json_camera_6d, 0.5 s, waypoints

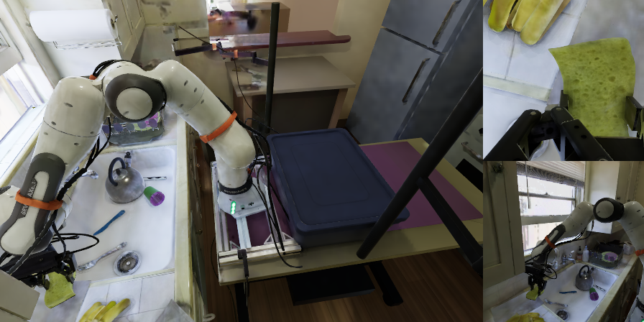R -565 384 741, 12 88 45, -92 27 -28, 57. Camera 865, 0 -73 -69
{"arm": {"position": [-0.565, 0.384, 0.741], "rotation": [0.372, 0.384, -0.845, -0.920, 0.273, -0.280], "gripper": 0.057}}

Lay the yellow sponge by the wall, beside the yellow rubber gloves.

{"arm": {"position": [-0.597, 0.446, 0.706], "rotation": [0.399, 0.385, -0.832, -0.909, 0.288, -0.302], "gripper": 0.017}}
